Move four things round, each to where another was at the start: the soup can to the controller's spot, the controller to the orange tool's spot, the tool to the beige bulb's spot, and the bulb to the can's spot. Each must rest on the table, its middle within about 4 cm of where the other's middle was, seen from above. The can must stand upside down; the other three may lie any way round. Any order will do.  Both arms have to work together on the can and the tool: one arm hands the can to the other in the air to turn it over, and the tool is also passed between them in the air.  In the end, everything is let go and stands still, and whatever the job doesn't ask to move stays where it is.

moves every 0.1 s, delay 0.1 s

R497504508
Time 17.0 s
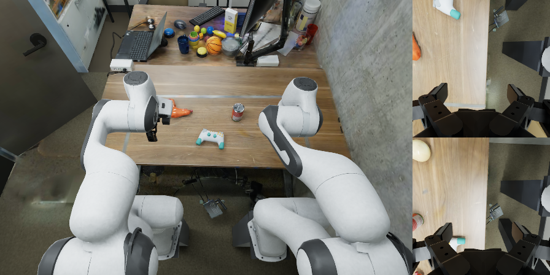C563 R576714359500600499500499400085e576627242 L451709364498600503497503400085e451628243

R494509516
R490516528
R485523537
R483525539
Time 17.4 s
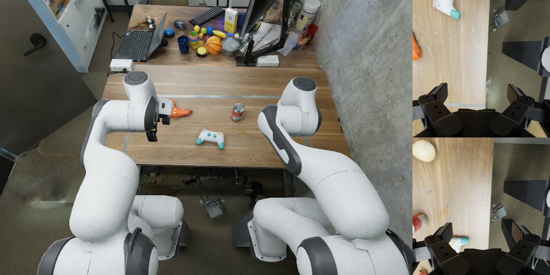C563 R576715363500600502501502400085e576626245 L451709364498600503497503400085e451628243

R481527543496501500500
R479527545496501501500
R479527546497501501500
R478527547497502501500
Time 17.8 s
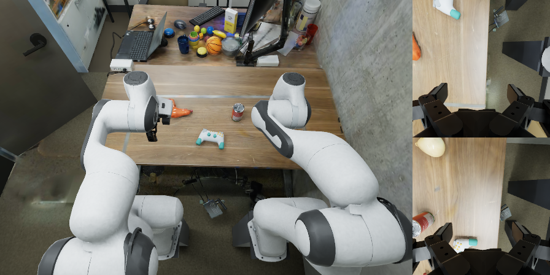C563 R572721374501600501502501400085e575622259 L451709364498600503497503400085e451628243

R478528547497502501500
R478527546497502502500
R479528547498502502500
R479528547498502502500
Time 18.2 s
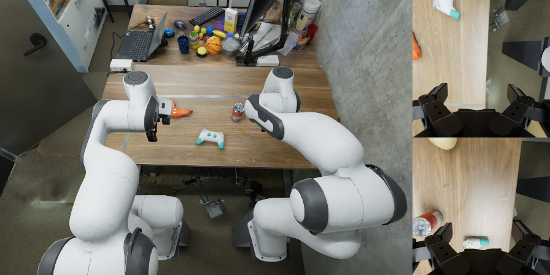C563 R568727386501600501502501400085e575619275 L451709364498600503497503400085e451628243

R479528546498502501500
R479528546
R479528547
R480528547
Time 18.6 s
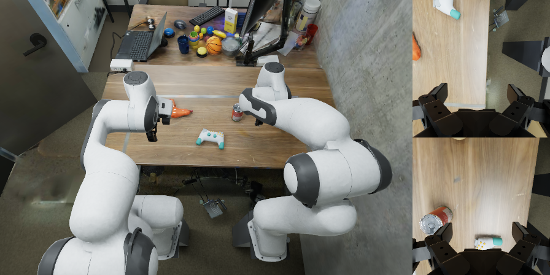C563 R564733398500600501501501400085e574620290 L451709364498600503497503400085e451628243

R481529548
R481529548
R482529548
R483529546
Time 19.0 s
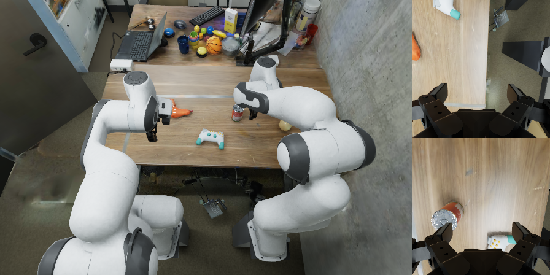C563 R559740410499600500501500400085e573623304 L451709364498600503497503400085e451628243

R485527543
R487524538
R489521533
R491517527
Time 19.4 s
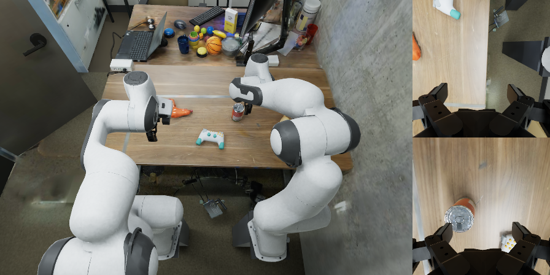C563 R555746421499600500501500400085e572628316 L451709364498600503497503400085e451628243

R493515522
R494513518
R495511515
R495511514
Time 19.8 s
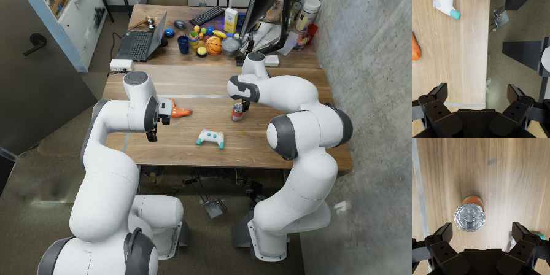C563 R553749427499600500501500400085e571632322 L451709364498600503497503400085e451628243

R495510513
R495511513
R496511511
R497510508
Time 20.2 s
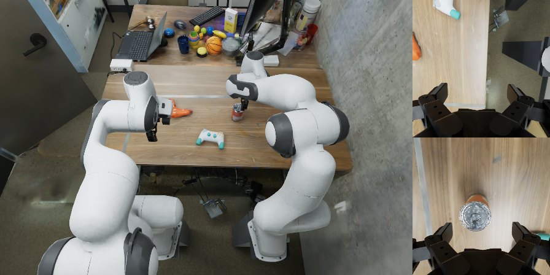C563 R552750430499600501501501400085e571633324 L451709364498600503497503400085e451628243

R498508506
R499507504
R499506503
R499505502
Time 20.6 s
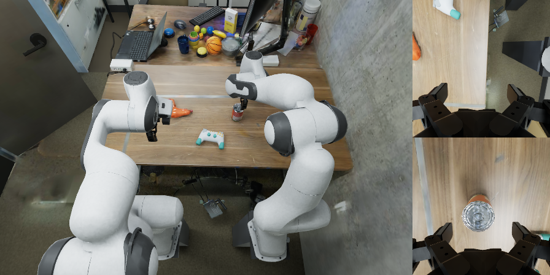C563 R552751431499600500500500400085e571635326 L451709364498600503497503400085e451628243

R499504502
R499502501
hold
hold
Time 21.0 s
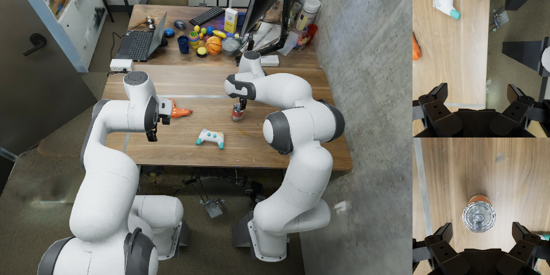C563 R551752431500600499500499400085e570636327 L451709364498600503497503400085e451628243

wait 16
R500508503
R499517506
R498530507
R498539508
R498544509
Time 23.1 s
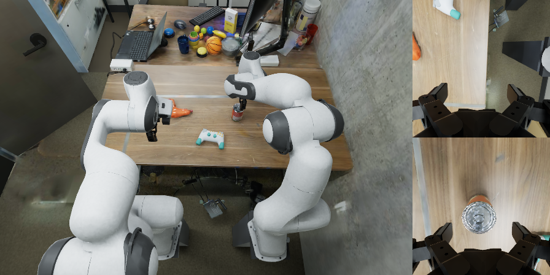C563 R551755431500600498500498400085e570637329 L451709364498600503497503400085e451628243

R498542509
R498530509
R499524508
R499519508
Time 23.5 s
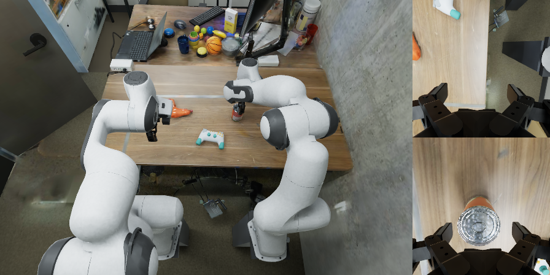C563 R551765431500600498500498400085e570640333 L451709364498600503497503400085e451628243

R499518508
R499519507
R500520506
R500519506
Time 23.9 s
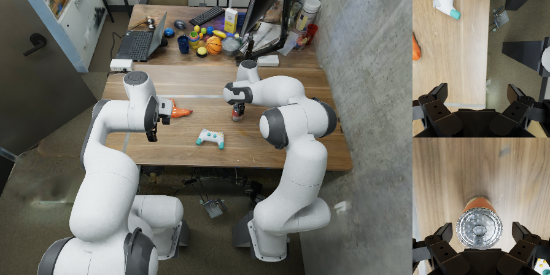C563 R551767432500600498500498400085e570641334 L451709364498600503497503400085e451628243

R500519505
R500518505
R500515505
R500513505
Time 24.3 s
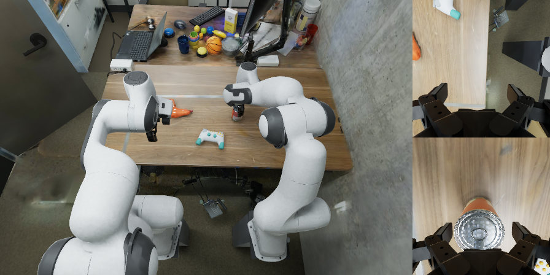C563 R551769431500600498500498400085e570642335 L451709364498600503497503400085e451628243

R500511505
R501510505
R501509504
R501507503
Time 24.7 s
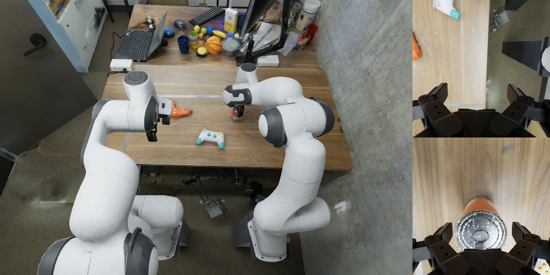C563 R551771432500600499500499400085e570643336 L451709364498600503497503400085e451628243

R501503503
R500500502
R500498502
R500497502
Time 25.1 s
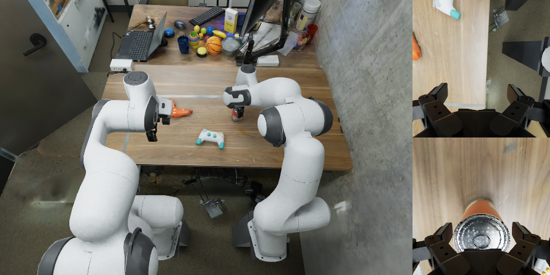C563 R551773432500600499500499400085e569644337 L451709364498600503497503400085e451628243

R500497502
R500497502
hold
hold
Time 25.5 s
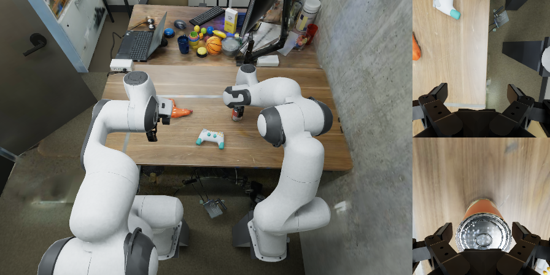C563 R551772433500600500500500400085e569644337 L451709364498600503497503400085e451628243

hold
hold
hold
hold
R500500499500500500460
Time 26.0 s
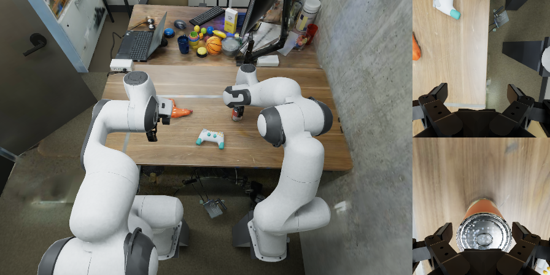C563 R551772433500600500500500400085e569644337 L451709364498600503497503400085e451628243

R500500499500500500460
R500500499500500500460
R500500499500500500460
R500500500500500500460
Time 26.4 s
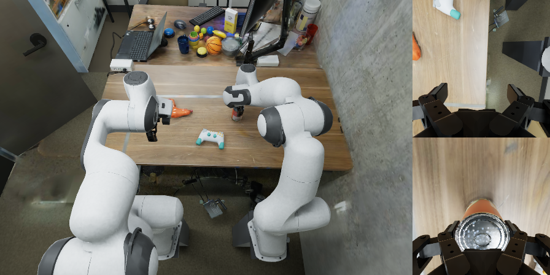C563 R551772433500600499500499400063e569644337 L451709364498600503497503400085e451628243

R500500500500500500460
R500500500500500500460
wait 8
R500489500 L504501503500500497500
R500478500 L508502506500500493500
R499464498500500503490 L513504511500500488500
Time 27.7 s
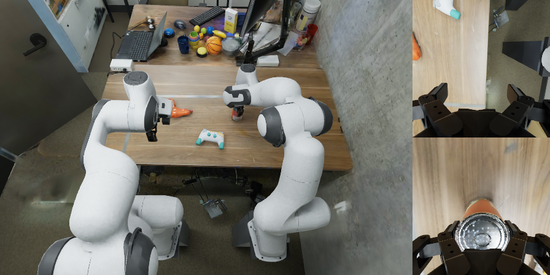C563 R551772433500600499500499400063e569643336 L451709364499600503497503400085e450628243

R497450497501500505490 L518505515500501484500
R496441496501500507490 L520507518499501483500
R491438490501499514490 L523509522498501481500
R487439485501498521490 L526510525498502479500
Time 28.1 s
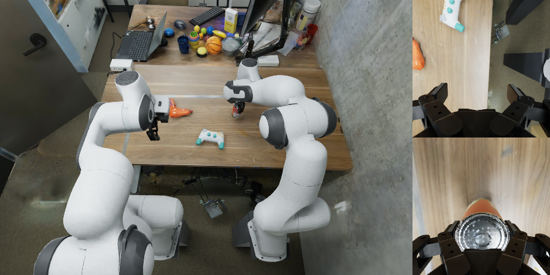C563 R551762433498600499498499400063e570640333 L454709366511599504498504400085e448627245

R489453484501498520490 L523509523498502482500
R490460480501498522490 L524510525498502480500
R488465477501498524490 L526510527498501478500
R484468475502497527490 L529510530499501475500
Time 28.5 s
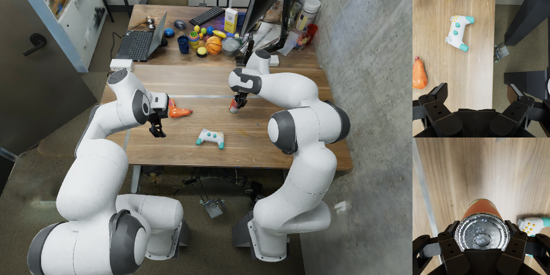C563 R546748431476597499498498400063e574634325 L462711372533594503498503400085e444624253

R484468475503497528490 L529511531499501475500
R484469475503498529490 L529512532499501475500
R485471475503499529490 L529512533498501475500
R485472476503499529490 L529513533498501475500
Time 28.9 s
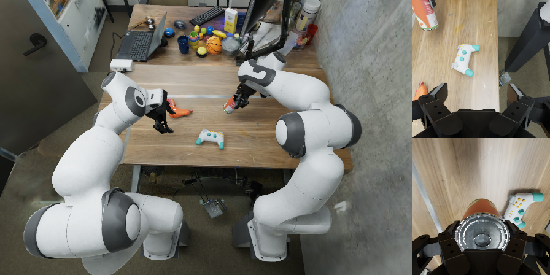C563 R541742425449586498499498400063e578631321 L470713378557582502499504400085e441621264

R485474477504499528490 L528513533498502475500
R484475478504499528490 L528512531498502475500
R483475479504500529490 L528511531498502475500
R483474479505500529490 L528511531499502475500
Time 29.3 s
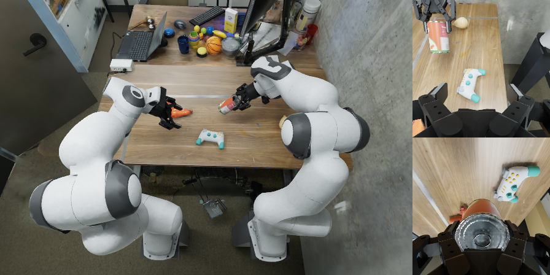C563 R536737419427569498500497400063e581630319 L479715386577564502499503400085e442620279

R484474480505501529490 L528511532499502474500
R484474481505501529490 L527512532499502474500
R484474481505502529490 L527513532499502475500
R484475483505502530490 L526515533499502475500
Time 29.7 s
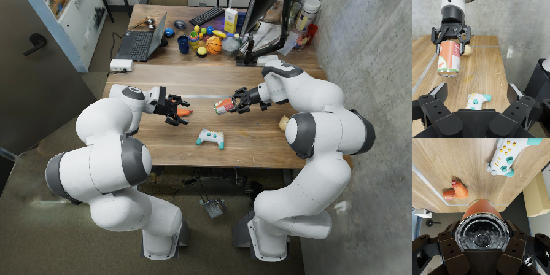C563 R532732414413549498501497400063e584630319 L486716391590544501499503400085e445620293

R485477485505502528490 L525515532499502477500
R489483491504503522490 L518513526500502483500
R491485494504503520490 L514512523500501485500
R491486497504503518490 L512508520500501486500
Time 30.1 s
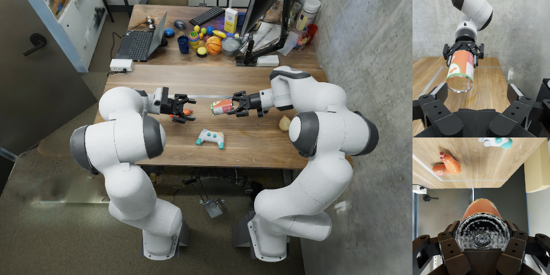C563 R528727408403526498501498400063e587631319 L494720398597522498498502400085e451625312

R491485497505503518490 L511504518500500486500
R493486498505503516490 L510504516501500488500
R494488499504504514490 L508505515501500490500
R496488500504504513490 L508505514501500491500
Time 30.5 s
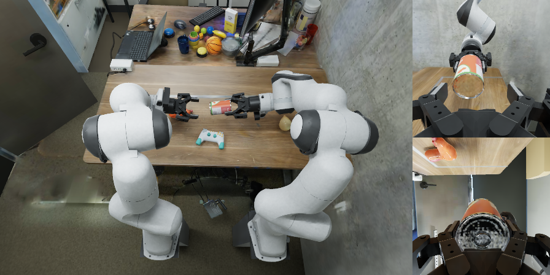C563 R526725406401515498502498400063e588632321 L496720401599512498498501400085e453629319

R496488500504504513490 L507504513500500491500
R496487500504504513490 L507504513500500490500
R496488501504504512490 L507505512500500491500
R497490502505504510490 L505505510501500493500
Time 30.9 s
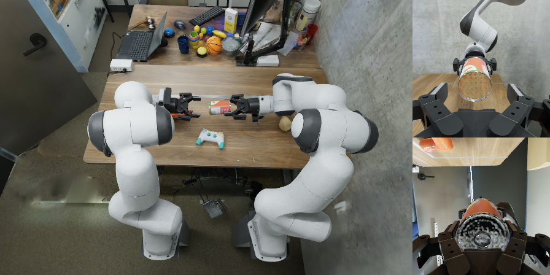C563 R524724405400507498502498400063e589633322 L499720403600505498498501400085e454631324

R499491503505504508490 L503505509501500495500
R500491504504504506490 L501503507501499496500
R500491504504504506490 L500501507501499497500
R500491505504504506490 L500501506501499497500
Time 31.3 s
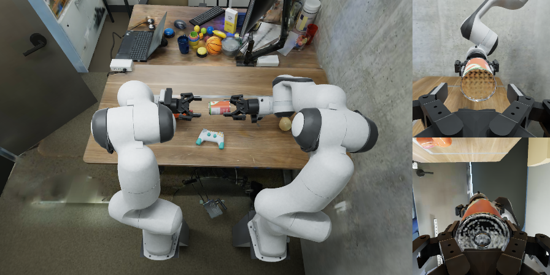C563 R524724405400504498502498400063e590634323 L499721404600503498497501400085e454633326

R500493503504503505490 L501501505
R501496501502502503490 L501502504
R500499500 L501503503
L500503502
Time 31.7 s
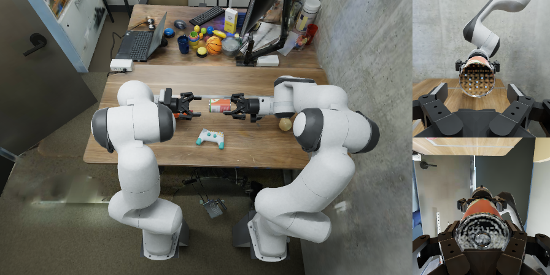C563 R524721406400500501499502400063e591634323 L499721405600501498498502400085e454634327

hold
hold
hold
L500498500
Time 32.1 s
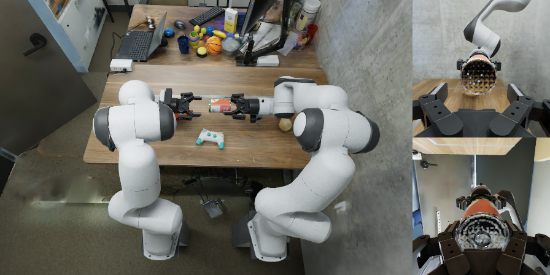C563 R524721405400499501499502400063e591634323 L499722406600500498498502400085e454635328

L500498499
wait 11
L509498499
L518497498
L528497498
L533499499
L532502499
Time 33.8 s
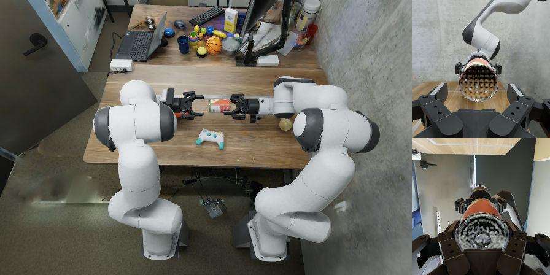C563 R524721405400499501499502400063e591634323 L503720406600499497497503400085e455634328

L528503499498499502500
L520503499498498502500
L516503500498498502500
L513503500498498502500
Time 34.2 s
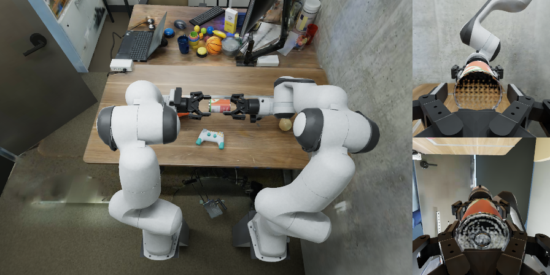C563 R524722405400499501499502400063e591634323 L512720405600498496496503400085e457634327

L512503500498498502500
L513503500499498502500
L513503500499498503500
L513503500499498503500
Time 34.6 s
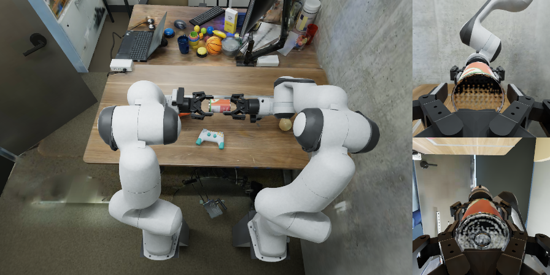C563 R524722405400500501499502400063e591634323 L515720405600498496496503400085e458634327

L511503500499498502500
L508503500498498502500
L505503500498498502500
L503504500498498502500
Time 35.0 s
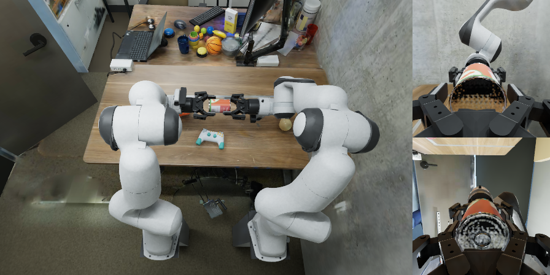C563 R524722405400500501499502400063e591634323 L516720405600498496496503400085e459634326

L503504500498498502500
L503504500498498502500
L503503500499498502500
L502501499
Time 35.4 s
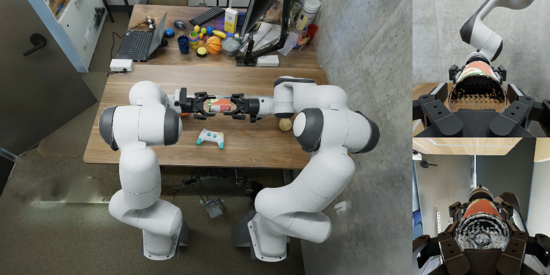C563 R524722406400500501499502400063e591634323 L517721405600499497497502400085e459634326

hold
hold
hold
hold
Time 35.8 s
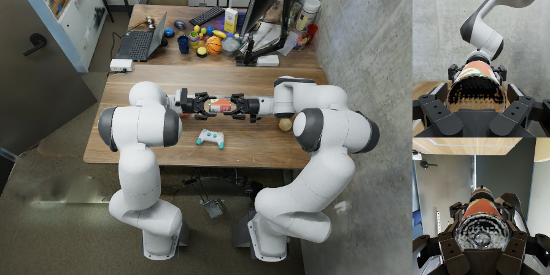C563 R524722406400500501499502400063e591634323 L517721405600500498498502400085e459633325

hold
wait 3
L500501501500500500460
L500501501500500500460
L501501501500500500460
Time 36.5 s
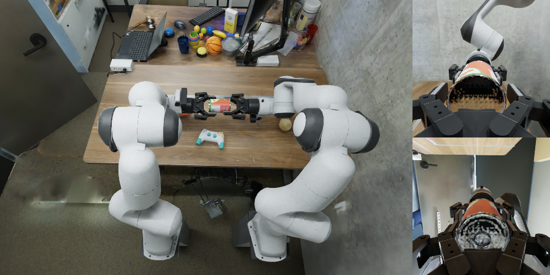C563 R524722406400500501499502400063e591634323 L517721405600500499498502400069e459633325

L501501501500500500460
L501501500500501500460
L501501500500501500460
L501501500500501500460
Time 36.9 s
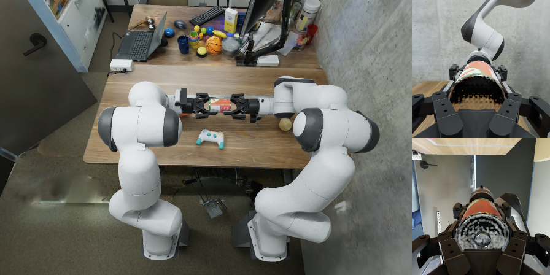C563 R524722406400500501499502400063e591634323 L517721405600501499499502400062e459633325

hold
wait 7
R500500500500500500522
R501500500500500500522
R501500500500500500522
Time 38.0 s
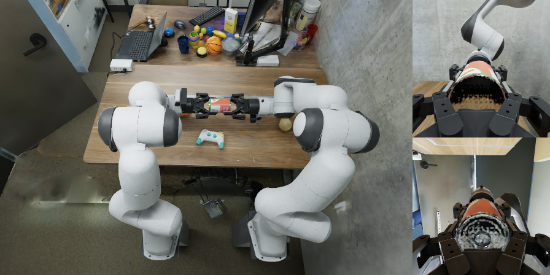C563 R524722406400500501499502400066e591634323 L517721405600501499499502400062e459633325

R501500500500500500516
R512501498 L490497502
R523502497 L480494502
R537504497501499498500 L468494501501500500490
